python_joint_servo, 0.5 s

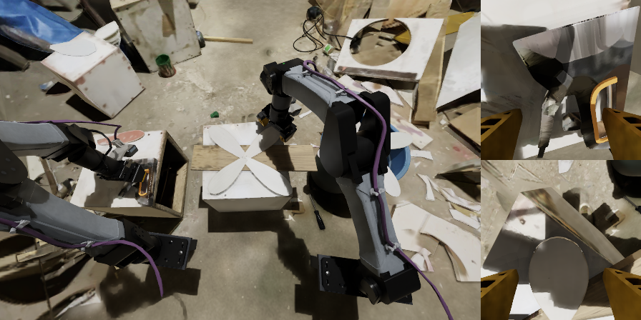R joints 28 151 130 -72 -3 68, 432 -46 27, -6 2 -100, -65 -76 2, 81. L joints 43 109 55 -44 7 44, 206 442 17, -2 -19 -98, -2 -98 19, 78. Camera 59 0 600, 39 11 -92, 12 -99 -6
right.servo_j([0.484, 2.628, 2.273, -1.255, -0.046, 1.188])
right.gripper.move(0.081)
left.servo_j([0.744, 1.901, 0.953, -0.771, 0.124, 0.773])
left.gripper.move(0.078)

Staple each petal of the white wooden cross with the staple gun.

right.servo_j([0.483, 2.633, 2.242, -1.211, -0.049, 1.187])
right.gripper.move(0.080)
left.servo_j([0.728, 1.909, 0.932, -0.715, 0.117, 0.754])
